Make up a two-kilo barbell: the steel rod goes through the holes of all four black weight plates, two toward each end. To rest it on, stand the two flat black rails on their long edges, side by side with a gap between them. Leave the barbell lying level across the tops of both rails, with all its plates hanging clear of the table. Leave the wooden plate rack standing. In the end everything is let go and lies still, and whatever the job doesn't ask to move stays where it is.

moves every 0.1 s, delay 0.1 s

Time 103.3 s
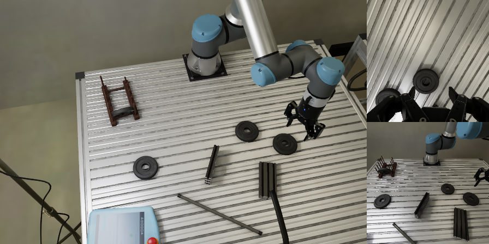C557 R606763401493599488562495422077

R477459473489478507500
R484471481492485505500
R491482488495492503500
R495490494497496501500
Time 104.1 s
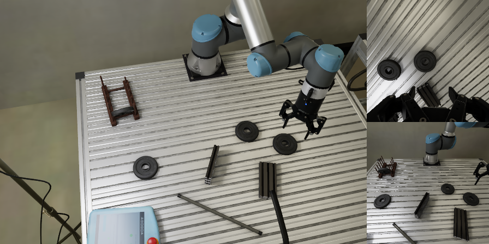C557 R599751394490596476579493438077

hold
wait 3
R500503498500499500500
R497509491499496501500
R492518482497491502500
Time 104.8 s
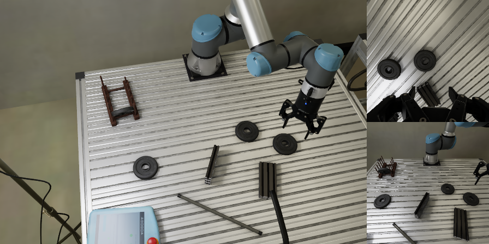C557 R599751394490596475579493439077

R486528472495485503500
R479536463492480504500
R472541458490475506500
R466543457488473507500
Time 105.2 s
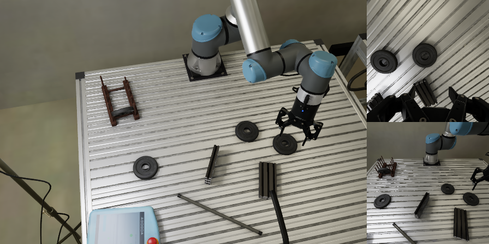C557 R596756388491595470585492448077

R462542459488472509500
R461539464488473510500
R462534470488475511500
R466528477490479510500
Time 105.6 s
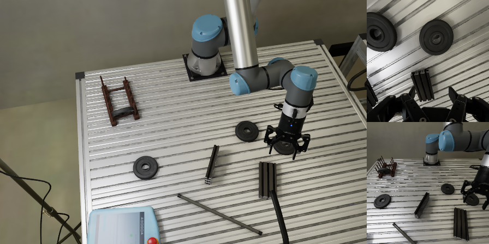C557 R587766378493591459595494469077

R474521484492484508500
R482514491495490506500
R490508495497494503500
R495505498499497502500
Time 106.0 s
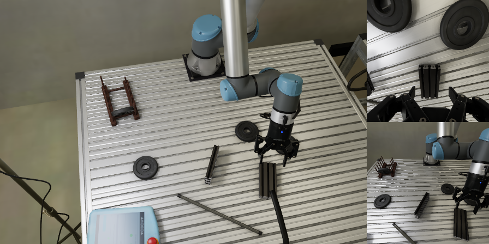C557 R581771374493587451599499483077

R497503499
R499502500
R499502500
hold
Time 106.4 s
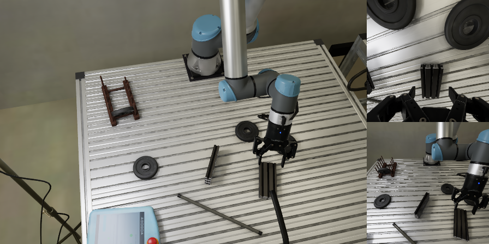C557 R580772373493587451599500485077

hold
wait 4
R501505498
R501511497
R501512496
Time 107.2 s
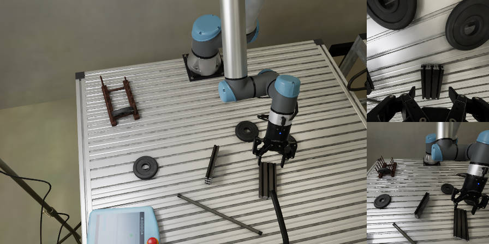C557 R579773373492587451599500485077

R500515495
R500517494
R500515494
R500516493
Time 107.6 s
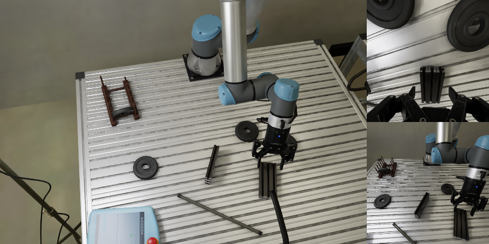C557 R579777372492587451599500485077

R500517492
R500515492
R500514492
R499512492
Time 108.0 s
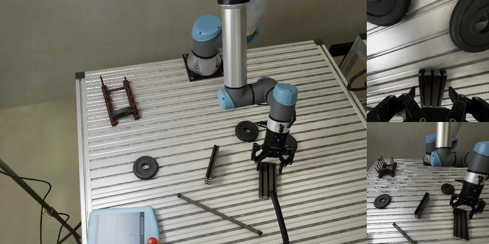C557 R579781371492587451599500485077

R499510493
R499509494
R500507495
R500505496
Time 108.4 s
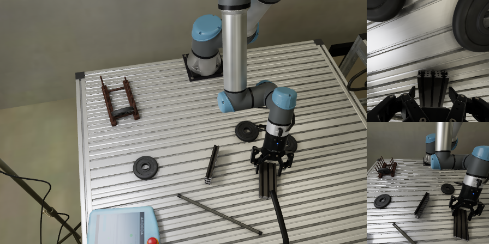C557 R579784370492587451599500485077

R500503497499500500473
R500501498499500500473
R500500498499500500473
hold
